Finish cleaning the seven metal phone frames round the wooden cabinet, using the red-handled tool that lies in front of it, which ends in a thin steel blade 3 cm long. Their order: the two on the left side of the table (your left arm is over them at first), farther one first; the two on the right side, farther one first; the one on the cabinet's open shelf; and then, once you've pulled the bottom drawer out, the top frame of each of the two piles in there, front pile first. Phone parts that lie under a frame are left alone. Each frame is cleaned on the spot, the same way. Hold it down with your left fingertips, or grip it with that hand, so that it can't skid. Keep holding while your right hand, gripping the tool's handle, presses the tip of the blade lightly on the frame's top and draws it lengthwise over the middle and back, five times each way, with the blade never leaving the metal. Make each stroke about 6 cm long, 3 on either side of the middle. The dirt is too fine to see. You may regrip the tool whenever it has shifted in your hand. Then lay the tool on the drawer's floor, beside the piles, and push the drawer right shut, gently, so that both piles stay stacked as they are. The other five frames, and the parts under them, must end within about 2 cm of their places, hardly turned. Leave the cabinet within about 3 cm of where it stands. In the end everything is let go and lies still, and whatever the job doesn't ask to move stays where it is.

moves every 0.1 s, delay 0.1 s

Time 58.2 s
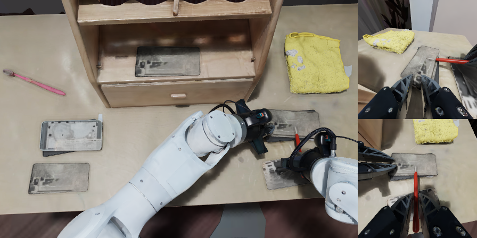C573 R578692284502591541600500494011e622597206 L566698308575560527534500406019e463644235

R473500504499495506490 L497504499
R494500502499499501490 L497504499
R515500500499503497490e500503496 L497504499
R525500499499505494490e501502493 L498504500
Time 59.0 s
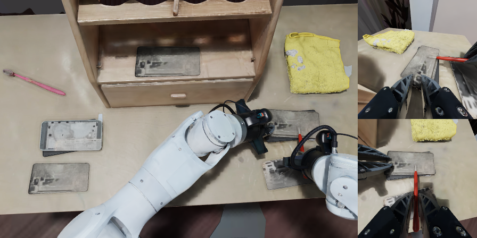C573 R583692283508592538599496491011e622598206 L566698308575560527534500406019e463643235

R506485500 L498504500
R499486497500500501490 L498497499
R498493492499499501490 L497490499
R494495479495499502490 L498489492
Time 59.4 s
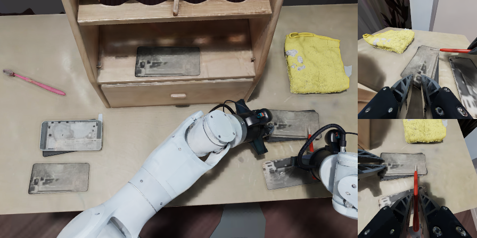C573 R585688282511593536599493489011e622596204 L565698308574561527534500406019e463644234

R490494469493499503490 L502489484500500499500
R493494479496499502490 L504491486
R494496479496499502490 L503490480501498499500
R492497472494499503490 L501490471501497500500
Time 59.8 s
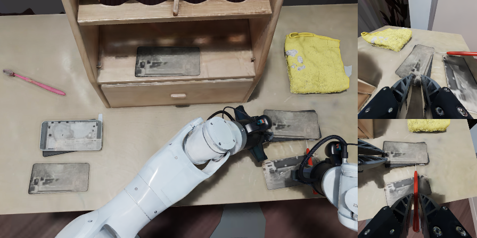C573 R583687272507595530599495491011e623593199 L563697302573563527536499407019e459647231

R494497476495499502490 L504490471
R494499478496499502490 L504491473501498499500
R493500475495499502490 L501494471501496500500
R494500478495499502490 L503494471
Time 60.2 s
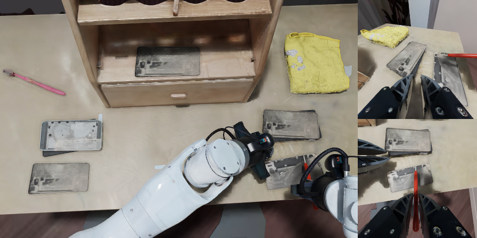C573 R580686262504597523600498492011e624590195 L563697291570564531540500408019e455652223

R496500485496499501490 L502494476500499498500
R497500489 L501495480500498499500
R497500490498499501490 L502496480
R498500491 L502494485501499499500
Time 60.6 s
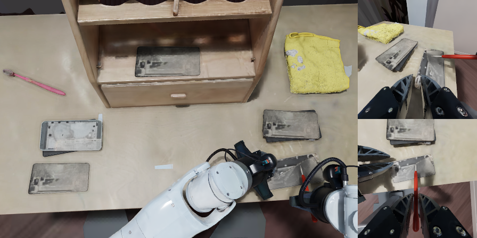C573 R579686256502598518600499494011e624589193 L563697280569565531542499409019e454656215

R499500494499500501490 L501495491
R499500496 L503494492501499499500
R499500497 L501495494
R499500497499500500490 L503494493
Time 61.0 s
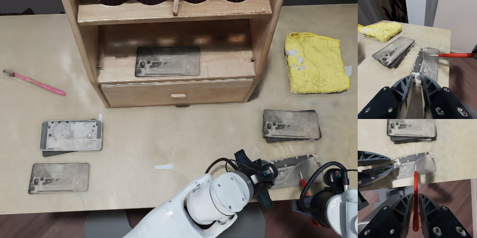C573 R578686254501598517600500494011e624588192 L563698276568566533543500410019e453658211

R499500497 L502495495501499499500
R499500497 L502495495
R499500497499500501490 L502495494
L502494497
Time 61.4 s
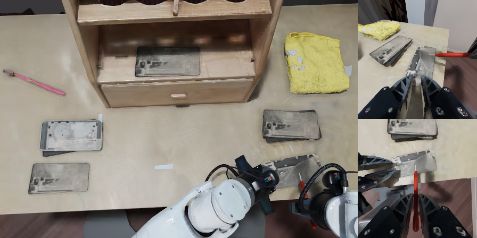C573 R578686253501599517600500494011e624588192 L563698272568566533544500410019e453659209

L502494500
L502493502
L502494503
L502494503
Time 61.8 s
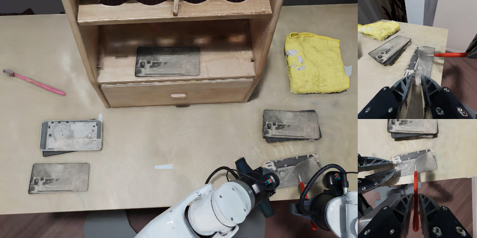C573 R578686252500599516600501494011e624587191 L563698271568566533544500410019e453659208

L501495503
L501496502
L500498502
hold
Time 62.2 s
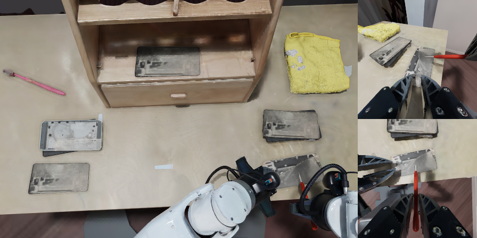C573 R578686252500599516600501494011e624587191 L563697272568565534544500410019e453659208

hold
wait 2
R500502501 L500503501
R500504502500499499490 L501507501
R499505503 L500510501
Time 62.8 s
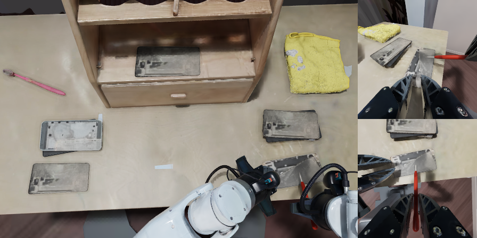C573 R578686253500599516600500494011e624588191 L563697273569564534544501410019e453659208

R499505501 L501510500499501500500
R500504501 L501509500
R499503501 L501508500
R498504501 L501507499
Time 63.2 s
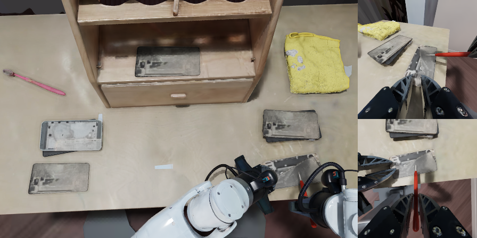C573 R578687254501599516600500495011e624589193 L563700273569564533544500410019e453659209

R498505502500499500490 L501507499
R499504501 L501506498
R499502500 L501505498
R499502499 L501503497
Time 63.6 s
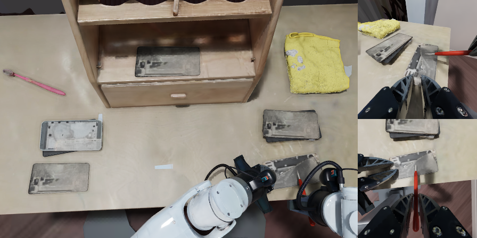C573 R578689255501599516600500495011e624589194 L563702274569564533544500410019e453658209

R499501499 L500503497
L500502497
L500502497
L500503497
L500502498
L500502498
L500502498
L500502499
L499502499
L499502499
L499502500
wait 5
R505504500500500499490
R509508499501501497490
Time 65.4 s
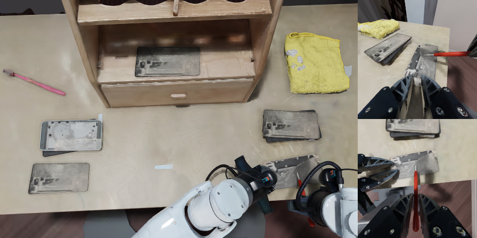C573 R578689254501599516600500496011e624590194 L564702273569564533543500410019e453658209

R513509500500502496490
R513507500499502497490
R514505502498502497490
R514504501498502496490
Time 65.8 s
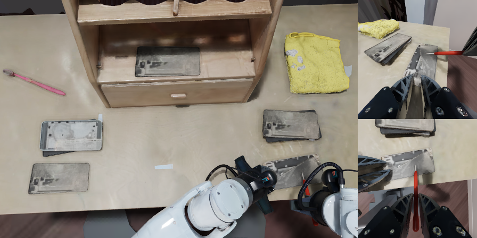C573 R582692255506599516600495494011e624590195 L564702273569564533543500410019e453658209

R498501499498500501490
R482500497498498506490
R475499497498497507490
R475499497498497507490
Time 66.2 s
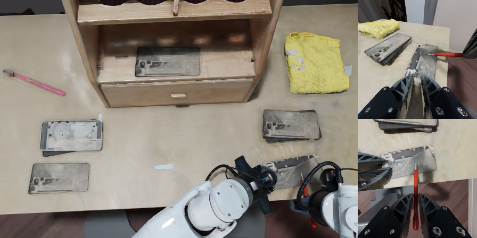C573 R580693253503599513600498495011e624591196 L564702273569564533543500410019e453658209

R475499497498497508490
R475499497498498508490
R495500500499500501490
R515500503500502495490
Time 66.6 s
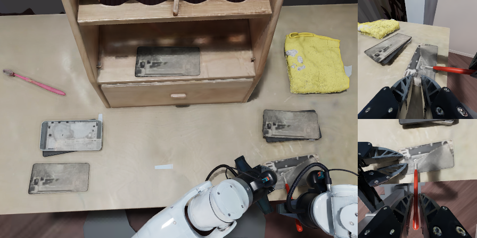C573 R571693252493599509600507498011e623592197 L564702273569564533543500410019e453658209

R525501505500503493490
R527501506500503493490
R528501506501503492490
R528501506501504492490
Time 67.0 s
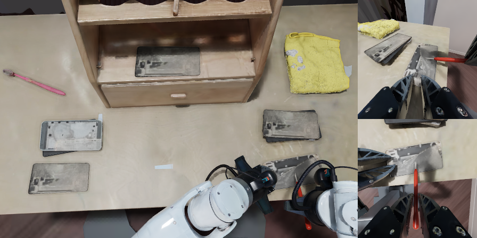C573 R579693253502600509600498496011e623592198 L564702273569564533543500410019e453658209

R507500501499502499490
R488500497498499505490
R477499497498498507490
R475499497498498507490
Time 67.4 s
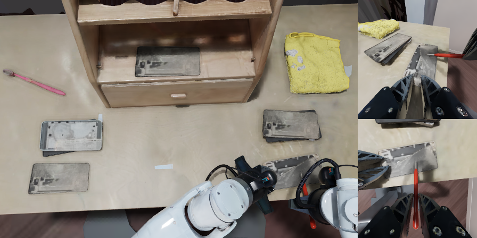C573 R580694253502600508600498495011e623592198 L564702273569564533543500410019e453658209

R474499497498497508490
R475499497498497508490 Le497499505
R496499500499500501490 Le497499505
R515500504500502495490 L499502500
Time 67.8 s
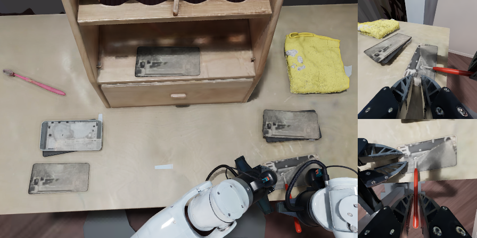C573 R571694251493600504600507498011e623594199 L564702273569564533543499410019e453658209

R525501506501503493490 L499502500
R527501506501503493490 L499502500
R528501505500503492490 L499502500
R528502504500503492490 L499502500
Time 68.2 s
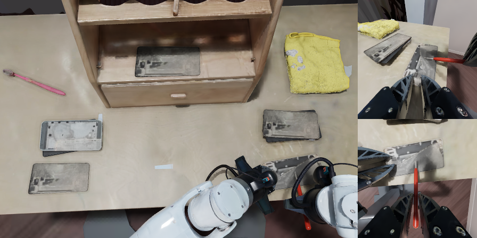C573 R579694253502600505600498496011e623593199 L564702273569564533543500410019e453658210

R506501502500501498490 L499502500
R486499498498499504490 L499502500
R475499496498498508490 L499502500
R475499497498498508490 L499502500
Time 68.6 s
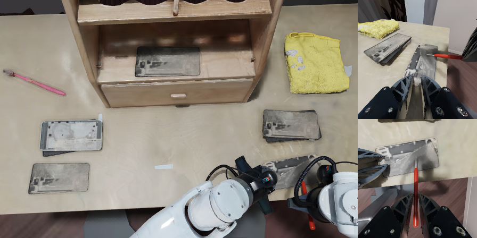C573 R580694253503600503600497495011e623594200 L564702273569564533543500410019e453658210

R476499496498498508490 L499502500
R474499497498497508490 L499502500
R495500500499500501490 L499502500
R515500504500502495490 L499502500
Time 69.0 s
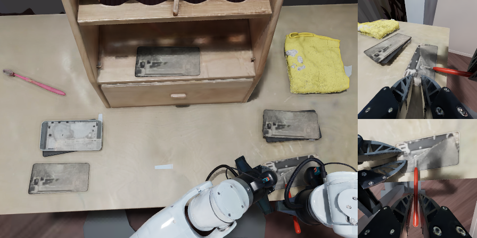C573 R571694251493600500600507498011e623595201 L564702273569564533543500410019e453658210

R526501505500503493490 L499502500
R527501505500503493490 L499502500
R528501505501503492490 L499502500
R528501506501503492490 L499502500
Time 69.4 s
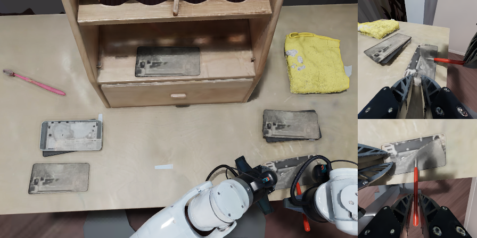C573 R579695252502600500600498496011e623595201 L564702273569564533543500410019e453658210

R508501502499502498490 L499502500
R488500498498500504490 L499502500
R476499496498498508490 L499502500
R474499497498497508490 L499502500e497498505
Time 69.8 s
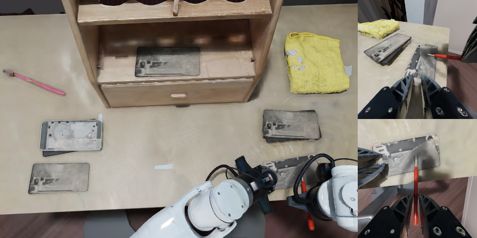C573 R580695252502600499600498495011e623595202 L564702273569564533543500410019e452658210

R475499497498497508490 L499502500e497498505
R474499497498498508490 L498502501
R495499500499500501490e500506499 L498502501
R515500503500501495490e500504497 L498502501
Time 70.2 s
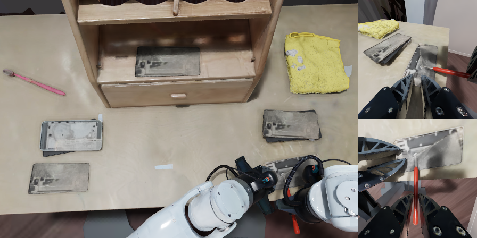C573 R571695251493600496600507498011e622596203 L564702273569564533543500410019e452658211

R525502504500503493490 L498502501
R528503504500503492490 L498502501
R529502505500503492490 L498502501
R528502504500503492490 L498502501
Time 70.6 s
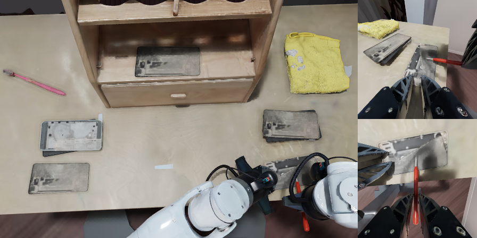C573 R579696252502600496600498496011e622597203 L564702273569564533543500410019e452658211

R508501501500501498490 L498502501
R487499498499500505490 L498502501
R476499496498499508490 L498502501
R474499496498498508490 L498502501
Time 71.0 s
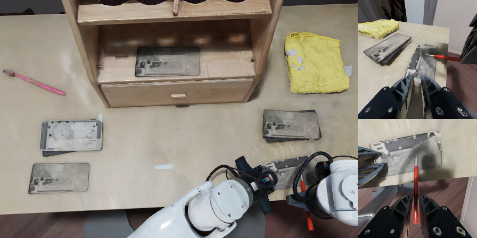C573 R580696252502600495600498495011e622597203 L564702273569564533543500410019e452658211

R474499497498497508490 L498502501
R474499497498498508490 L498502501
R495499500499500502490 L498502501
R516500503500501495490 L498502501
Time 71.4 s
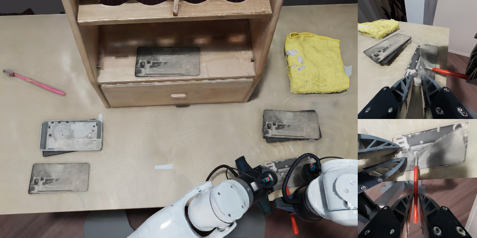C573 R571696250492599491600508498011e622599204 L564702273569564533543500410019e452658211

R527501505500503492490 L498502501
R528502506500503491490 L498502501
R530502506500503491490 L498502501
R529502505501503491490 L498502501
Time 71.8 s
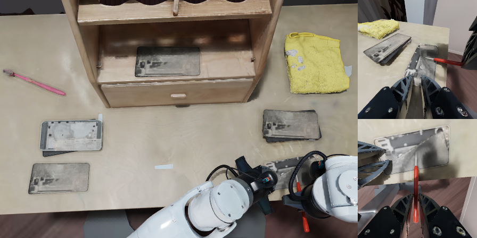C573 R580697252502600491600497496011e622599204 L564702273569564533543500410019e452658211

R520501504501502494490 L498502501
R509493501 L498502501
R504486501 L498502501
R502487502 L498502501e497498506
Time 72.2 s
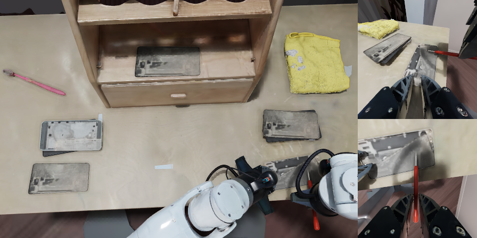C573 R585696253509599492599491494010e622598204 L564702273569564533543500410019e452658211

R502489502 L498495501e497498506
R501488501 L498488501
R501491502 L499485502
R501496502 L502483504
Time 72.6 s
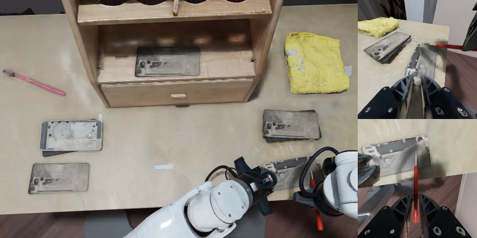C573 R585692253509599492599491494011e622597203 L563702272568566532543499410019e451657212

R502499500 L503483505
R502499500 L503486505
L503489505
L502491505
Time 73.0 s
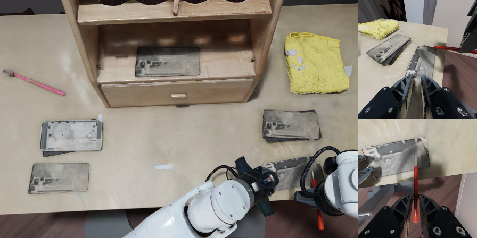C573 R586691253509599492599490494011e622596202 L563699272568566532543499410019e451657212

L502491505
L502491505
L502494504
L501496502
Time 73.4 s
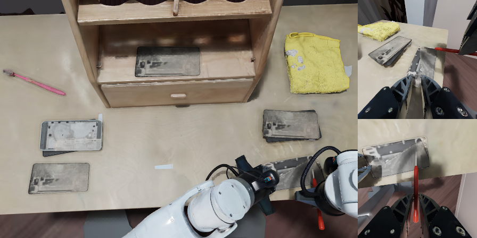C573 R586691253509599492599490494011e623596202 L563698273568565533543500410019e451657213

L501497501
hold
hold
hold
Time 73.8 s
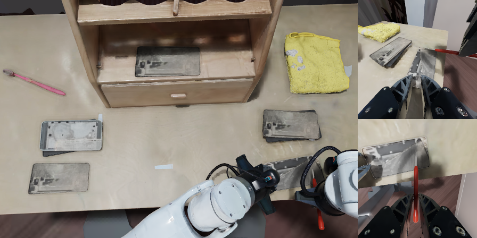C573 R586691253509599492599491494011e622596202 L563697273569565533543500410019e450657213

R495500503501499501490 L495496502
R489500506503497501490 L490492504500498500500
R481500512506495501490 L481485508501495499500
R474500514507494502490 L476480509501494498500
R478500510505495502490 L480484507501495499500
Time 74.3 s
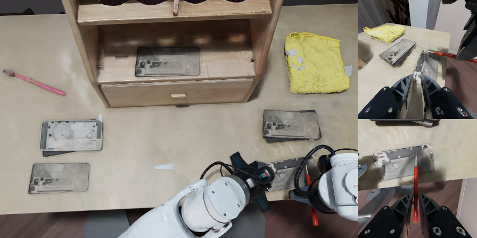C573 R581691256508600498600492497011e622597204 L558693275568564536547500412019e447658211

R480500509505495502490 L480483508501495499500
R479500512506495502490 L476481508501495498500
R477500511506495502490 L473480511502494498500
R476500512507495502490 L474480510502494498500
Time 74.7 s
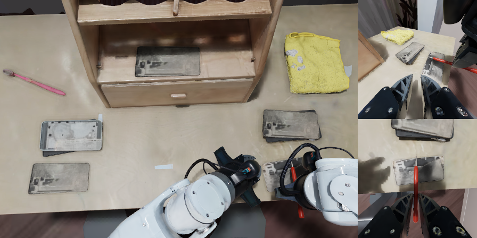C573 R573691261505600507600495504011e621600206 L549685279566562543554501416019e442658208

R474500513507494503490 L473480509501493498500e483498496
R478501510505494502490 L477484509501494499500e485497498
R475501512506494502490 L477484509502495499500
R470501515508493503490 L473483511502494498500
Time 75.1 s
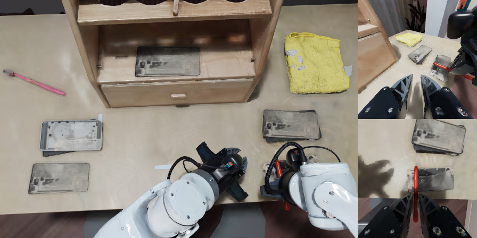C573 R564690266501599516599497511011e620603209 L539678283563559550561501421019e436657206

R478501508505495502490 L481491507501496499500
R479502508505495502490 L483492506501496499500
R474502514508494502490 L477490507501494499500
R467507514508493503490 L471488510501493499500e483496496
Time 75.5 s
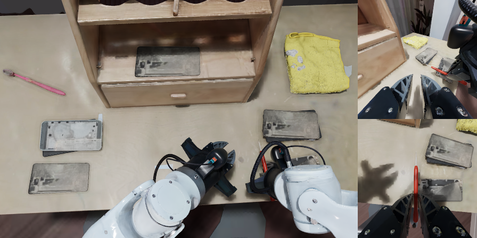C573 R555690271497596526598498519011e618607213 L530673286561557555567502425019e432657203

R467512513508492503490 L473488509501494499500e482494498
R470517513508493503490 L473488511502494499500
R471519513507493502490e487526507 L475488510502494498500
R475518510508494503490e490523502 L474490510501494499500
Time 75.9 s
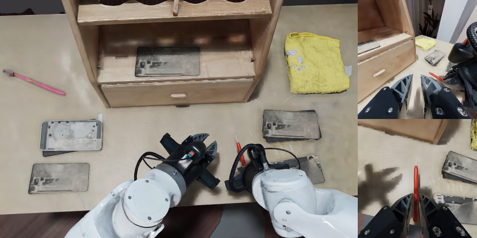C573 R542694277489592538596499529011e614614217 L519668290556555562573502432019e426656201

R478515508510496504490 L474489510501494499500
R490513503514498504490 L474489510502494499500e484493498
R495512499516499506490 L475490509501494499500e482492499
R500512493516500506490 L476490509502494499500
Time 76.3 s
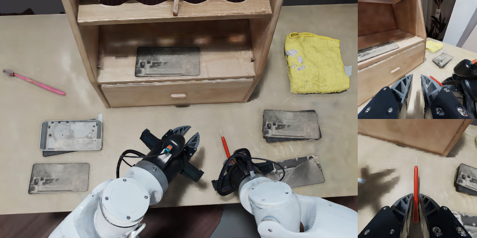C573 R534698283481581555594499534011e612620215 L508664294552553567579501438019e422654198

R501513491516500505490 L476488509502494499500
R502514490516500505490 L476491508501494499500
R503515491516500505490 L476490509501494499500e485492499
R503516491515499505490 L477491508501495499500e482490501
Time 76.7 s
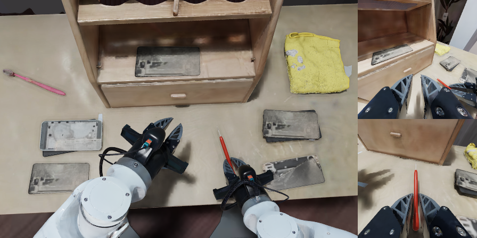C573 R534699283474561575594499534011e614621209 L499659297547550573584501446019e418652196

R502516491515499505490 L477489510502495499500
R502514493511500504490 L478490509502495499500
R502513493506501502490 L478491508501495499500
R501508496 L479492508501495499500e486490501
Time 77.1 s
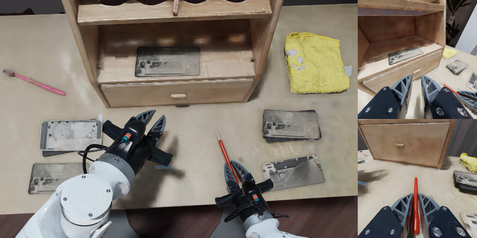C573 R534702282469542585594500534010e612625206 L490655301542548577588501452019e413650196

R501507496e498505494 L479492509501495499500e484488503
R501500496e502499494 L483493510501496500500
R501493497 L486493511501496499500
R499479500497499499491 L488497512501497500500
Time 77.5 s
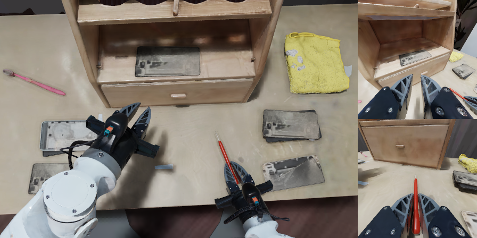C573 R534702281469541586594500534010e612626205 L482652304538546580590500457019e409647196

R497467504496498499491 L490499513500498500500e490491510
R496470505 L494500509e488489510
R495471506498498499491 L497502509
R495469506495498498491 L501504510500500500500
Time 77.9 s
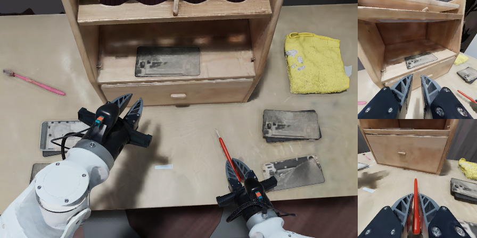C573 R534692281468546583593500536010e616619205 L479650309536546581592500460019e406644199

R494461509496498498491 L501504512
R493460509496497498491 L502504512e498495513
R493461509495497498491 L502504512e497493514
R493460510495497498491 L501504512
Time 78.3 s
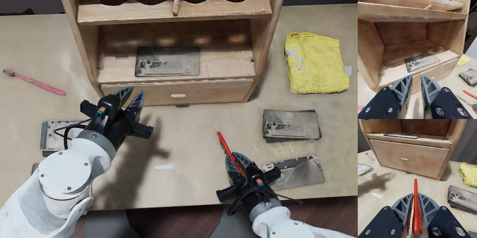C573 R532679283468555577592499539010e618613206 L479651313536545582592499460019e407643203

R493460510496498498491 L502505512
R494459511496498498491e500496505 L503504512
R493460511496497498491 L502505512
R493460512496497498491 L502505511e499494512
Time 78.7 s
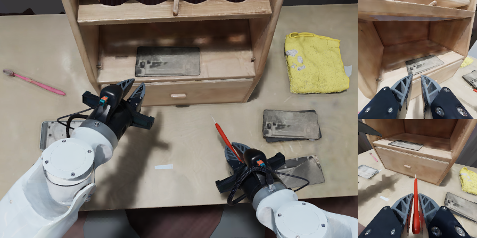C573 R529666286467563570591500542010e619609209 L480652318536545582592500460019e407643207

R491460512496497498491 L502505511e498493512
R492462513497498498491 L501504510
R488465517497498498491 L502504510
R486469522496498498491 L503505511
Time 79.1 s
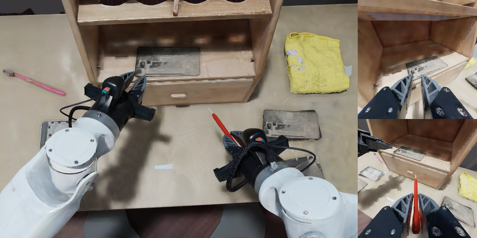C573 R526652289468571563589500546010e616609216 L480653323536545582592500460019e407641212

R481477527497498499491 L502505512
R479486530498499499491 L502505511
R478493529498499499491 L502504508
R478496529497499499491 L502503505
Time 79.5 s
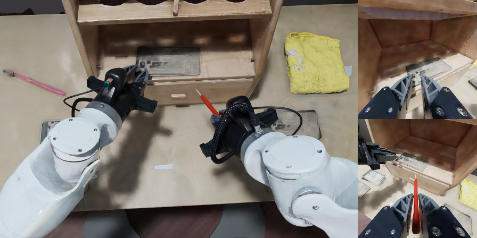C573 R519645298468575558588500548010e608613229 L481654327536545582592500460019e409641215

R479497527497499499491 L501503503e497495506
R482497523498499499491e482490526 L501503502e496494505
R486498518498499499491e487485520 L499503502
R490498515 L500503501
